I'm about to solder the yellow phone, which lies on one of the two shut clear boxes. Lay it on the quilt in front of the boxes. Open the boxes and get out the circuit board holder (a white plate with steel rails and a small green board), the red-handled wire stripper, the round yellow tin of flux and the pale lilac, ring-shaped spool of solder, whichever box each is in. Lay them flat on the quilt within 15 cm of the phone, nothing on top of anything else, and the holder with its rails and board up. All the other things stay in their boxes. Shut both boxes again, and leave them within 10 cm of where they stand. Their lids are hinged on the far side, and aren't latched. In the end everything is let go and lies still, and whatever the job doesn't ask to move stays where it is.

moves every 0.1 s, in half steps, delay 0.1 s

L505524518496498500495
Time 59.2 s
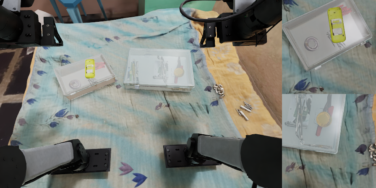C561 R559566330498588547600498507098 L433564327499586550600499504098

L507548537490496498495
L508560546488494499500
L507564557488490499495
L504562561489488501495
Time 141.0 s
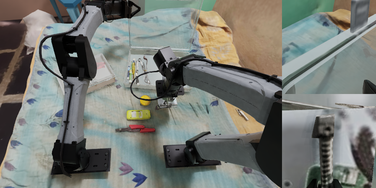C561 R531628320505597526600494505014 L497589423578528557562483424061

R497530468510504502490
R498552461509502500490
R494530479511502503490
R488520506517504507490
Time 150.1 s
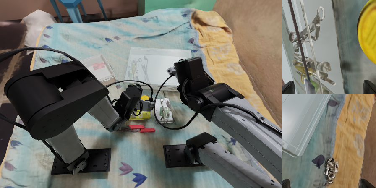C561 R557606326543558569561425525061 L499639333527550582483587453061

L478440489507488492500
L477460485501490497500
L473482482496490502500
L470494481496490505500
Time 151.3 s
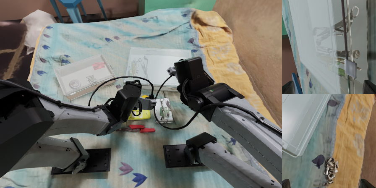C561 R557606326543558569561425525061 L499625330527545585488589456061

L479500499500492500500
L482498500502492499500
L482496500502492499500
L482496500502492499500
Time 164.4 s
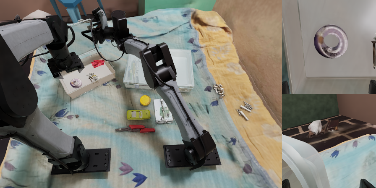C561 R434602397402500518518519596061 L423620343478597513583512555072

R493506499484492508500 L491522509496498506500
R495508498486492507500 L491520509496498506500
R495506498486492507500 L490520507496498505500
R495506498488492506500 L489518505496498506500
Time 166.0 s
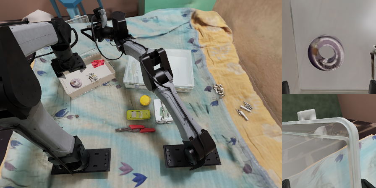C561 R433602399402496518516530594061 L423624347476596513582513556072

R498510492497494499500 L496504493
R498510492498494501500 L496504493
R496510493497494499500 L496506493
R496510493497494499500 L498506492
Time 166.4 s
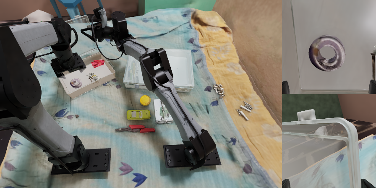C561 R433602399402496518516530594061 L422624347476596513582513556072

R496508493 L498506492
R496506493 L499504494
R496504493 L496504493
R496504493 L498506492
R496504493 L498506492
R496504493 L499504494
R496504493 L498506492
R496504493 L498506492
R496504493 L499506494
R496504493 L498506492
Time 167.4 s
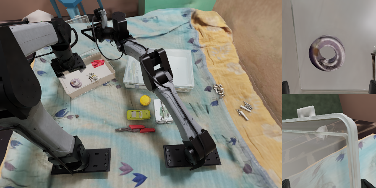C561 R433602399402496517515530594061 L422624347475596513582513556072

R495504496 L498506492
R496504497 L499506494
R496504497 L498506492
R499504498 L498506492
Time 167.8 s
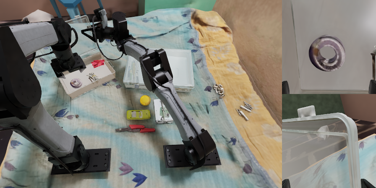C561 R433602398401496516514530594061 L422624347475596513582513556072

R499504498 L497504495
R499504498 L498506492
R496504497 L499506494
R496506497 L498506492
R499504498 L498506492
R499504498 L498506492
R499504498 L498506492
R499506498 L492534493496498502500
R499504498 L487562493496496502500
R499504498 L487574493496494500500
R496504497 L489572497
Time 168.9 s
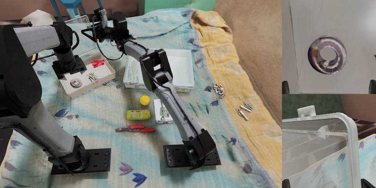C561 R433602398401496516514530594061 L422629346475596511582515556072

R496504497 L486556503503494501500
R499504498 L487546505504494500500
R499504498 L488540504504494500500
R499504498 L489536501503494501500
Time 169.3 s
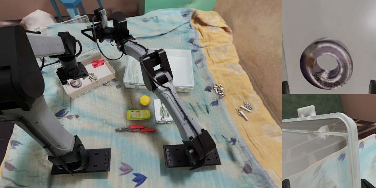C561 R433602398401496516514530594061 L421638346475596510581515556072

R499504498 L490530498502494499500
R499504498 L492526497502494499500
R499504498 L493520495500494500500
R496504497 L495520494
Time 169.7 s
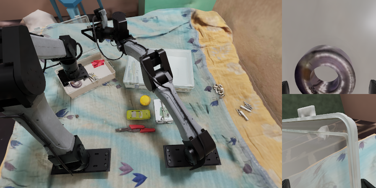C561 R433602398401496516514530594061 L420641346475596511581515557072

R496504497 L494522492
R499504498 L495526489
R499504498 L494522488
R499504498 L495518489
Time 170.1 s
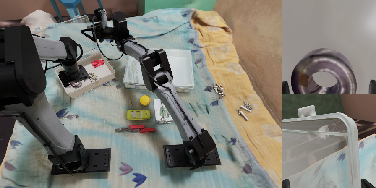C561 R433602398401496516514530594061 L420643346474596511580515558072

R499504498 L495512491
R499504498 L495510491
R496504497 L495510489
R497504499 L496510488
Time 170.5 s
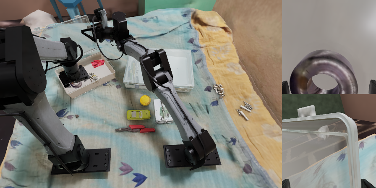C561 R433602398401496516514530594061 L420644347474596512580514558072

R499504498 L496510488
L496510488
L496510488
R500504500 L496510488
R500504500 L497510490
L499506494
L500504496
L500504496
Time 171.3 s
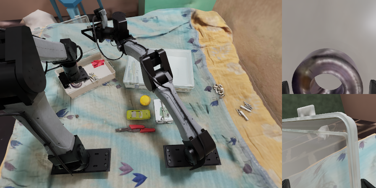C561 R433602398401496516514531594061 L419645346474596511580515559072

L500504496
L500504496
L500504496
L500504496
L500504496
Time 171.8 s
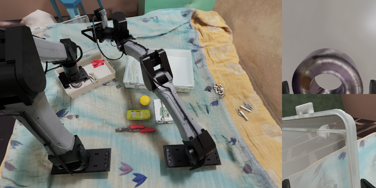C561 R433603398401496515513531594061 L419645346474596511579515559072

L500504496
L500504496
L500504496
L500504496499500498460
L500504496499500498460
L499502498500500500460
L500502496497500499460
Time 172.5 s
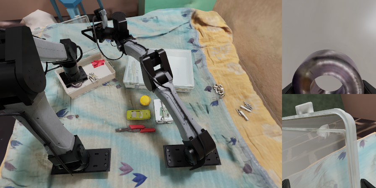C561 R433603398401496515513531594061 L419645346474596511579514559055

L499502494497500499460
L507458496
L513412498
L521370503
L525332514505502502490
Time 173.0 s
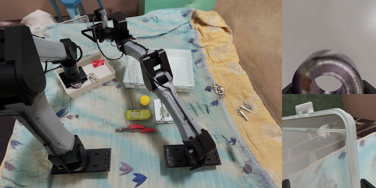C561 R433603398401496515513531594061 L420643344475597507579516559055

L522360513510502502490
L543402487505504502490
L560444458499506503490
L573456449499508503490
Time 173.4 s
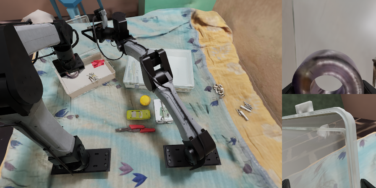C561 R433603398401496515513531594061 L423626346474596511579515560055

L579458448504508503490
L575460453508506503490
L573466454509506504490
L550472470508504503490
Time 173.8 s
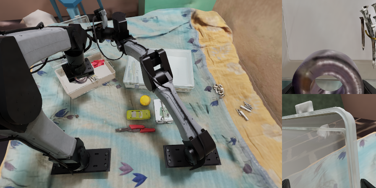C561 R433603398401497515513531594061 L436624338474596510582517555055

L550474470508502503490
L555474467508502503490
L568474457509504504490
L554472470508504503490
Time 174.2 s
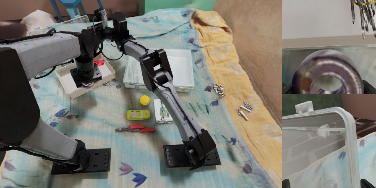C561 R433603398401497515513531594061 L445624332472595511583518552055

L549472468508502503490
L552474465508502503490
L563476452506504504490
L551476463507504501490
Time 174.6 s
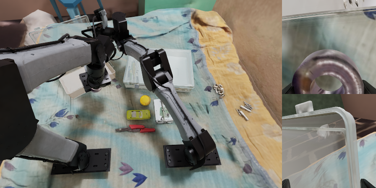C561 R433603398401497515513531594061 L455624326471595513585519549055

L545484466507500501490
L548496462508500503490
L536494470506500504490
L524486481
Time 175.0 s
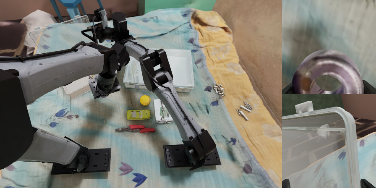C561 R433603398401497515513531594061 L464625320470594515587520546055

L504478498506496499490
L496478500506498499490
L497478499
L497478499
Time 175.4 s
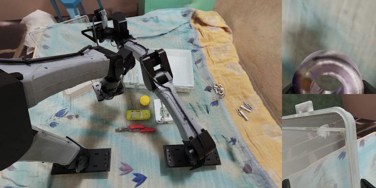C561 R433603398401497515513531594061 L466626319470594516586520546055

L498478501
L498478501
L498478501
L498478501
L498478501
L499476503
L498480501
L498486501
L500490500
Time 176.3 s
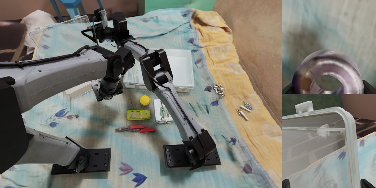C561 R433603398401497515513531594061 L465624319471594518587518547055

L500492500
L500492500
L501492502
L501492502
L501492502
L501492502
L501492502
L501492502
L501492502
L502492504
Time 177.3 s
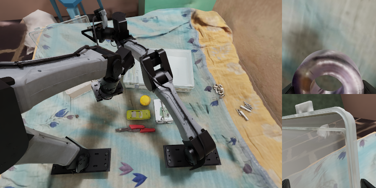C561 R433603398401497515513531594061 L465624318470594517586519547055

L503492505
L503494505
L505494504
L513518491504502495490
L524542477507502492490
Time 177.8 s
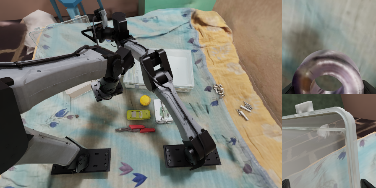C561 R433603398401497515513531594061 L465624318470594517586519547055

L522546473506502490490
L527560473506502490490
L532562484509500487490
L533560485509500487490
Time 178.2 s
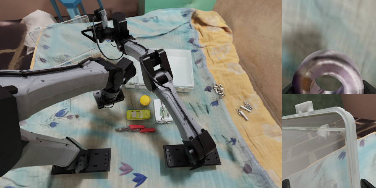C561 R433603398401497515513531594061 L466631313471594519587518546055

L530556494507498487490
L528550502505498488490
L523550502502498490490
L519550497500500491490
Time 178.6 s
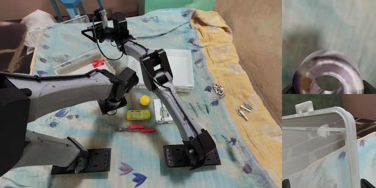C561 R433603398401497515513531594061 L469638312474594523588513546055

L516544496499500494490
L516538496499502494490
L516532496497502495490
L512532494497502495490
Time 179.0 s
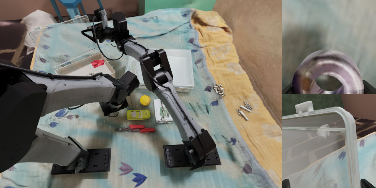C561 R433603398401497515513531594061 L470642312475594524588512547055

L512534492495500496490
L510536488495500496490
L510530488495502496490
L510524488495502496490
